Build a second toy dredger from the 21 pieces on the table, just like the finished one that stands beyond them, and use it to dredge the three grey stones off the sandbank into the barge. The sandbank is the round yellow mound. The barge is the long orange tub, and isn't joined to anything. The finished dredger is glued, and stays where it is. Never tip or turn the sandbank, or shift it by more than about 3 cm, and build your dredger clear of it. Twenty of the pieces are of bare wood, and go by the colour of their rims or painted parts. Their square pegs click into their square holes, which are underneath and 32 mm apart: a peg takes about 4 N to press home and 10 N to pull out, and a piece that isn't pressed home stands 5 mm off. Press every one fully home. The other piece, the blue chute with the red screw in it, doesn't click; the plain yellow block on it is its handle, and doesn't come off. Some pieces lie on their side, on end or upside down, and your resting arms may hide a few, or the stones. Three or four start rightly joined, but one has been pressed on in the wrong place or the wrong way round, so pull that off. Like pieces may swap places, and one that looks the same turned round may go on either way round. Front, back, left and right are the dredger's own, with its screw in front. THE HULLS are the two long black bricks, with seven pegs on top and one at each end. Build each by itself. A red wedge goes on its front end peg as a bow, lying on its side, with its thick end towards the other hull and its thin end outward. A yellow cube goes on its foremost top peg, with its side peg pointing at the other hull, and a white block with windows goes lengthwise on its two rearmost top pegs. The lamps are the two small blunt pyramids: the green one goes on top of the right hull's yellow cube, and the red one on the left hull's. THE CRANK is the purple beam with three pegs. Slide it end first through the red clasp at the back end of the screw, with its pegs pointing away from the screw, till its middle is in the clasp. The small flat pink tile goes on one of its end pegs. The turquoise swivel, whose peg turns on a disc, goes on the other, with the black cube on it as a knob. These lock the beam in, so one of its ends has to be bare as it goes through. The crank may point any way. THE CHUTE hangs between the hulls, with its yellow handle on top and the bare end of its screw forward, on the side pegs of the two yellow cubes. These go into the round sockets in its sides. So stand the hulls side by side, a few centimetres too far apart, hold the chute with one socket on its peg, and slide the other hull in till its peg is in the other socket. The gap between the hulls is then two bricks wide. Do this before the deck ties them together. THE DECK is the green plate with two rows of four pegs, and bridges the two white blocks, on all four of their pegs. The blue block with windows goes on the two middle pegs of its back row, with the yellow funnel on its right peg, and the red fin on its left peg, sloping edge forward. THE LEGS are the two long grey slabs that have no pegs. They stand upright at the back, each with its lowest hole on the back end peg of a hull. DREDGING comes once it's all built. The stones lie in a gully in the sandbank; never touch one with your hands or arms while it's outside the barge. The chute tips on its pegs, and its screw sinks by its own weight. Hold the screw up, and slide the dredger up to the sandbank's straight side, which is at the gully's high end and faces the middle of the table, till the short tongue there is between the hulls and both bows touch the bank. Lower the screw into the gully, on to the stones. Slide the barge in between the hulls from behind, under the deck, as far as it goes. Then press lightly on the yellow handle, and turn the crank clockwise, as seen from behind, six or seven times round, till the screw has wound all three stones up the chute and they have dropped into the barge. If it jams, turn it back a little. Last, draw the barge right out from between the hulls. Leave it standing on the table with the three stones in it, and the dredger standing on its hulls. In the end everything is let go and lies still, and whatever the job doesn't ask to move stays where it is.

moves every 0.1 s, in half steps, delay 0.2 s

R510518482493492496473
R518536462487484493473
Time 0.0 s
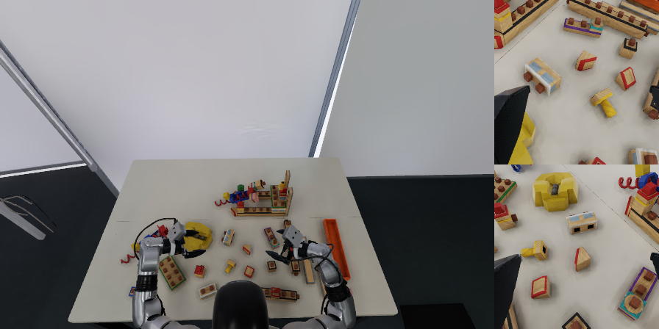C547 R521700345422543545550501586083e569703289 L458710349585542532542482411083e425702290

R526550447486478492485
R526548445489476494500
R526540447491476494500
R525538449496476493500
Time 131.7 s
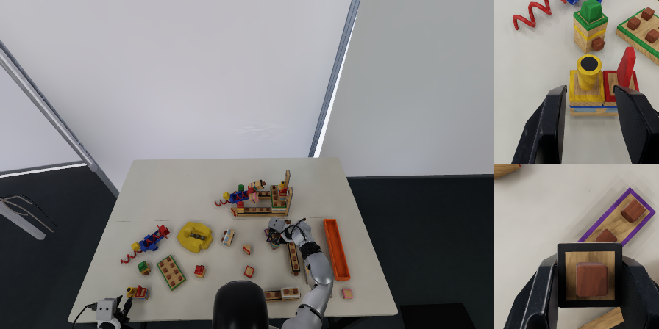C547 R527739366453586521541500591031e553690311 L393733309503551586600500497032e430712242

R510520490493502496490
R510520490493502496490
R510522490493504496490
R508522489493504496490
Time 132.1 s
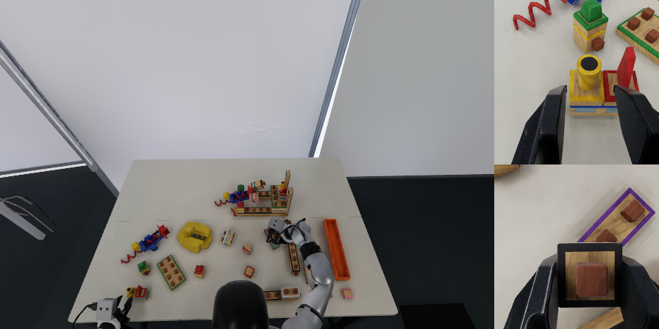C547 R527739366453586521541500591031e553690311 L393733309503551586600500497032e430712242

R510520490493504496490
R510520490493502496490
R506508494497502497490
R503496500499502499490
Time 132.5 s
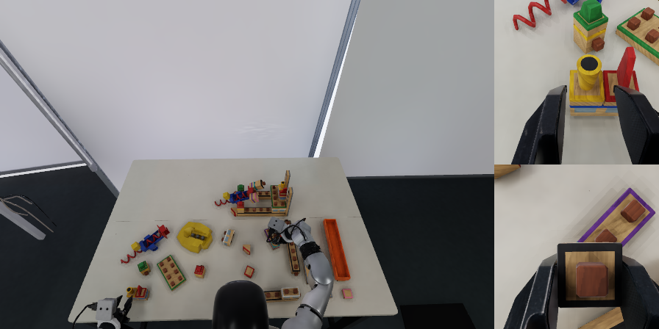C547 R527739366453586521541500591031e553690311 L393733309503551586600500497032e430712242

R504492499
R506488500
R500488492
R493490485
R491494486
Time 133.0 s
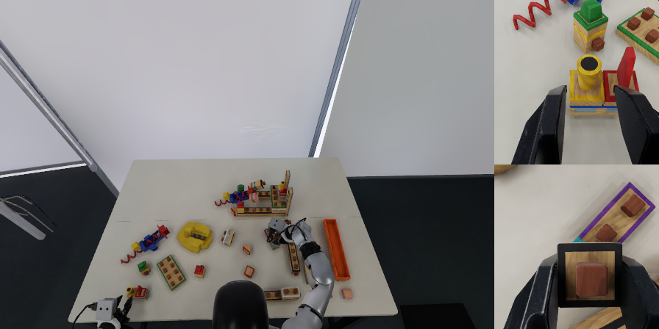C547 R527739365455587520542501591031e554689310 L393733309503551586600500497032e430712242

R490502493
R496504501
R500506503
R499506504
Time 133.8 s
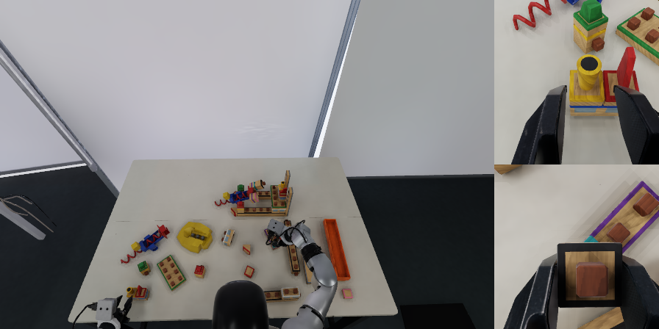C547 R526739363455587520541500591031e556689309 L393733309503551586600500497032e430712242

R504520493494504497490
R506522491493504496490
R504522490494504497490
R504522490494502497490
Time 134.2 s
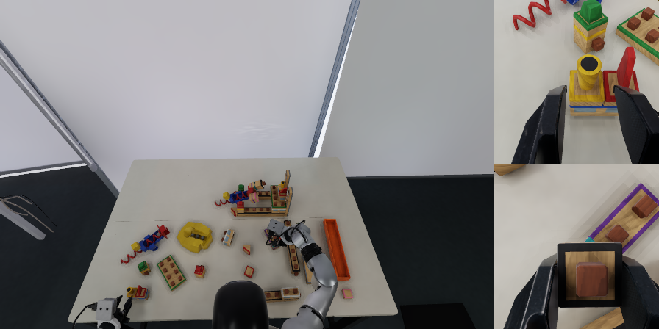C547 R526739363454586521541500591031e556689309 L393733309503551586600500497032e430712242

R504520490494502497490
R507522490491504497490
R506522491491504497490
R504522490493504499490
R506522489494502497490
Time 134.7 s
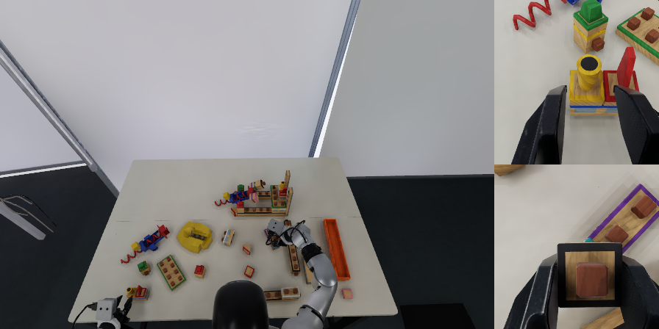C547 R526739363454586521541499591031e556689309 L393733309503551586600500497032e430712242

R506520489494502497490
R507522490493504496490
R507522490491504497490
R507522490493504496490
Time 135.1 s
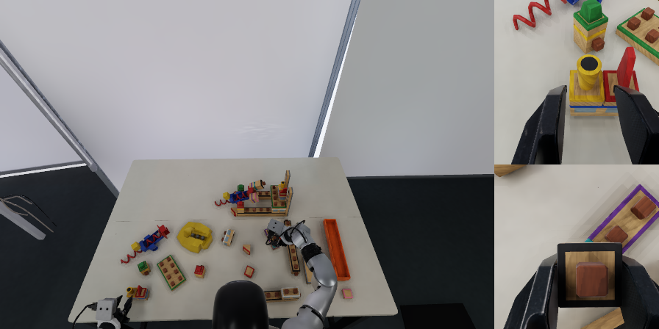C547 R526739363454586521541499591031e556689309 L393733309503551586600500497032e430712242

R504520490494502497490
R504520490494502497490
R504510490494502497490
R504502493494502497490
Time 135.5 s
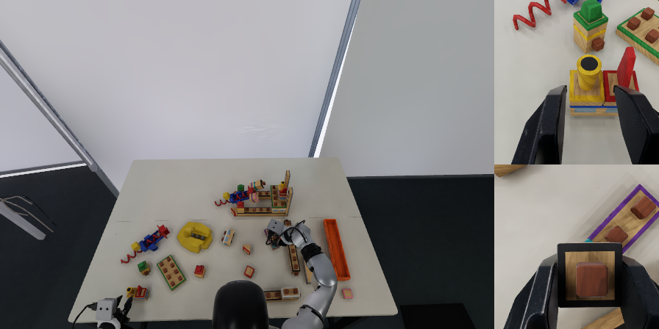C547 R526739363454586521541499591031e556689309 L393733309503551586600500497032e430712242

R503492494496502499490
R504482499
R501476501
R497472506503502503490
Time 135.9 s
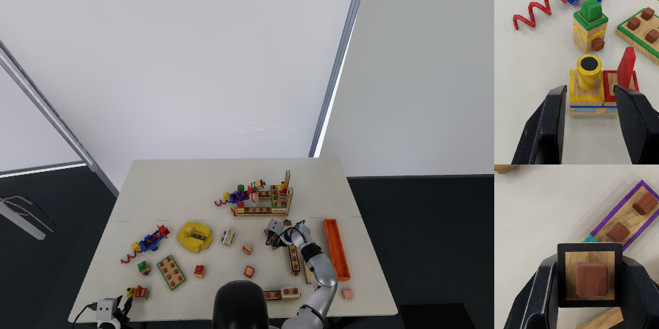C547 R527739363456587520542500591031e556689309 L393733309503551586600500497032e430712242

R499482504
R499488504
R497490506
R497490506
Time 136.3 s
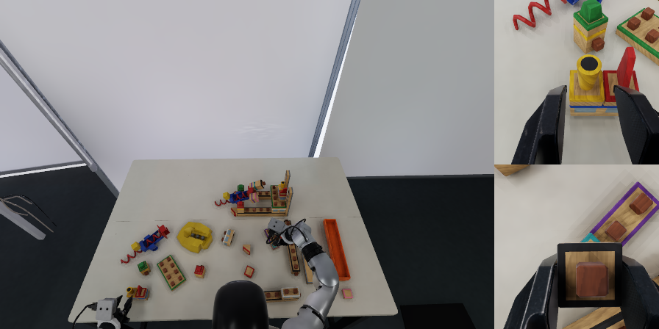C547 R527737363456587520542500591031e556687309 L393733309503551586600500497032e430712242

R497490506
R497490506
R499494504
hold
hold
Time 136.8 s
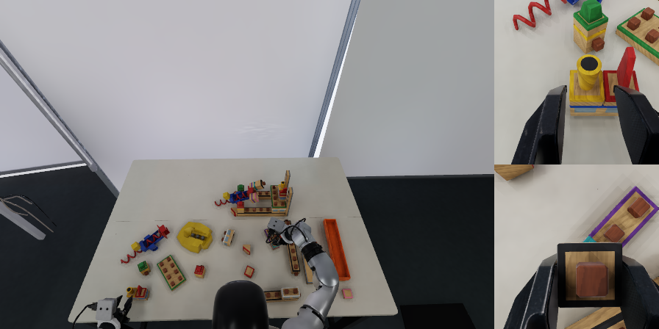C547 R526736363455587521542500591031e556687309 L393733309503551586600500497032e430712242

hold
R510502499
R517504494499500499490
R518506493
R515510493
R515512493
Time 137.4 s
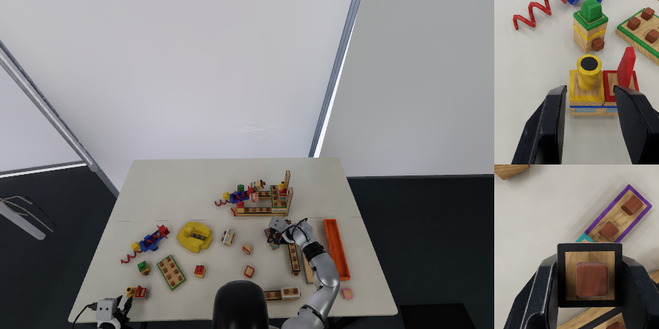C547 R528735363455587522543499590031e557687309 L393733309503551586600500497032e430712242

R517512491497500497490
R520514491
R517514491
R511512491
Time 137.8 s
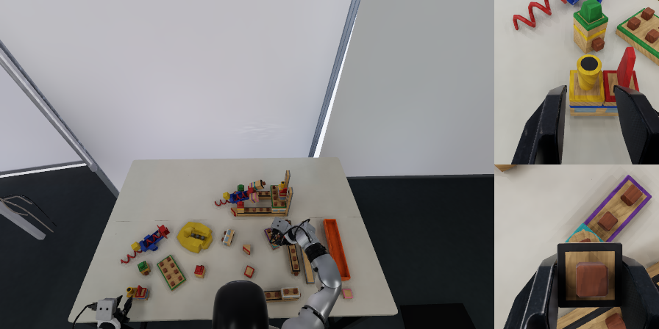C547 R530735363455586522543500590031e558687308 L393733309503551586600500497032e430712242

R508510494
R506510494
R506510494
R503510494
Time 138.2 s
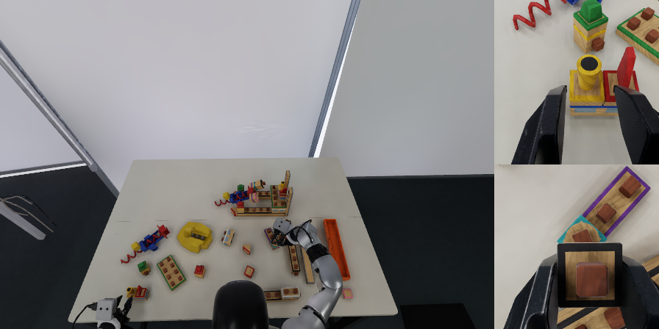C547 R531736362455587522544500590031e559687307 L393733309503551586600500497032e430712242

R504510496
R504508496
R503506497
hold
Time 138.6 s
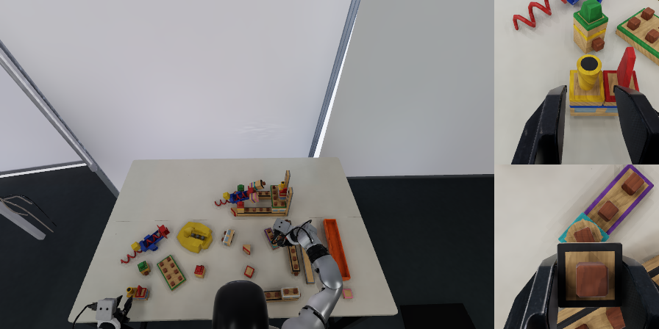C547 R532736362455587521543501590031e559687307 L393733309503551586600500497032e430712242

hold
hold
R499500501499512499490
R497500503499526499490
R494498503500540500490
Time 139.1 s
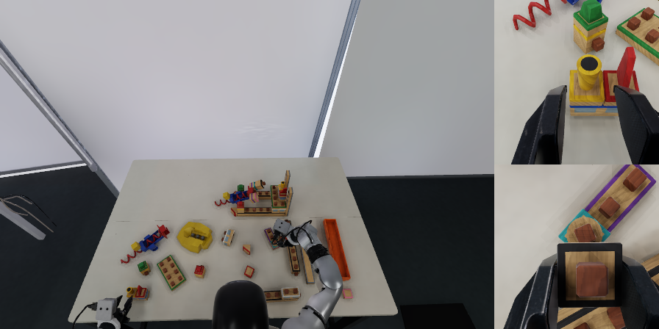C547 R532737362456587521543501590031e559687307 L393733309503551586600500497032e430712242

R492494506500548503490
R490496504500550503490
R490494504499552504490
R487494502499548504490
